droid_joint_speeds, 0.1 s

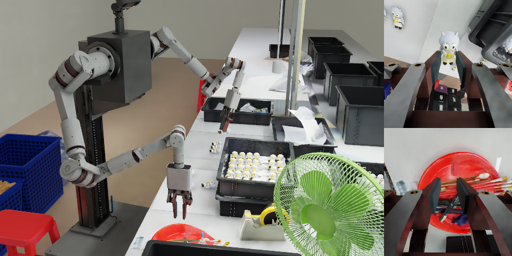R joints 131 -55 -109 -89 45 118 -80, 446 -435 105, 0 0 -100, 99 11 0, 25. L joints -127 -64 137 -113 -67 107 -104, 413 237 199, -21 -25 -95, 63 -77 7, 25. Camera 941 -1679 923, -32 88 -34, 94 34 0

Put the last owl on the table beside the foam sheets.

[0.00, 0.00, 0.00, 0.00, 0.00, 0.00, 0.00, 0.67, 0.43, 0.32, 0.17, -0.12, 0.26, -0.18, 0.88, 0.88]
